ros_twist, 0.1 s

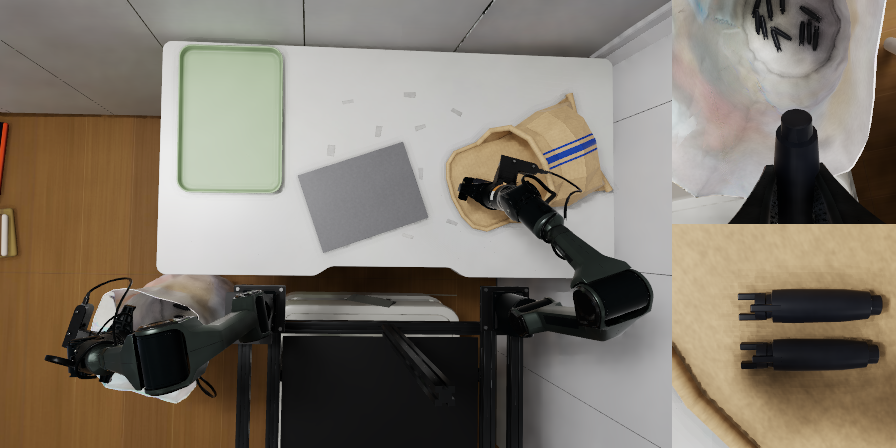R 285 -240 59, 18 -4 -98, -22 -97 -1, 99. L -76 605 82, -9 8 -99, 96 -25 -11, 13. Camera 160 190 1116, 4 -6 -100, 2 -100 6

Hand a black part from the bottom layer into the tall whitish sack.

right_twist: {linear: {x: 0.002, y: -0.006, z: -0.003}, angular: {x: -0.03, y: -0.04, z: -0.05}}
right_gripper: {position: 0.100}
left_twist: {linear: {x: -0.016, y: 0.006, z: -0.005}, angular: {x: 0.00, y: 0.00, z: 0.00}}
left_gripper: {position: 0.000}
